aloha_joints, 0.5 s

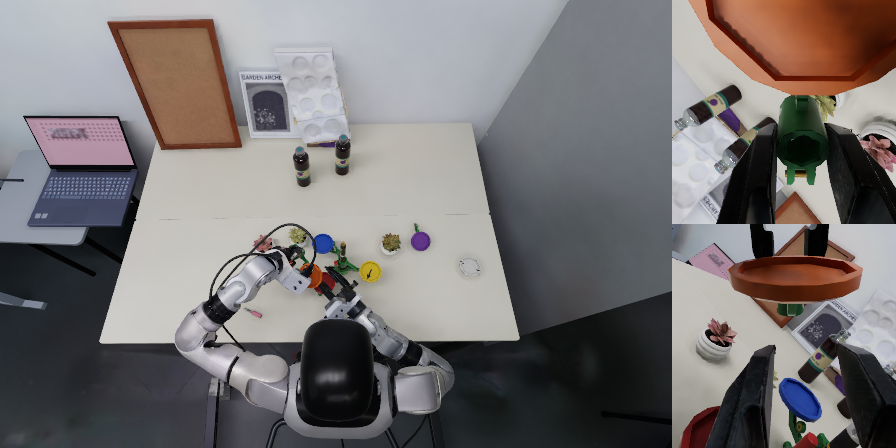R joints -19 -30 49 -38 -13 20 -9, 263 49 181, 69 71 12, 52 -61 61, 35. L joints -60 78 -30 -27 7 5 -70, 310 122 202, 52 -35 -78, -51 61 -61, 25. Camera -9 14 1030, 44 1 -90, 3 -100 1
[-1.043, 1.359, -0.523, -0.469, 0.121, 0.085, -1.228, 0.30, -0.339, -0.519, 0.854, -0.669, -0.226, 0.357, -0.162, 0.42]

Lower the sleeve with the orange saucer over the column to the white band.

[-1.043, 1.360, -0.523, -0.469, 0.121, 0.085, -1.227, 0.00, -0.342, -0.511, 0.868, -0.671, -0.236, 0.359, -0.165, 0.43]
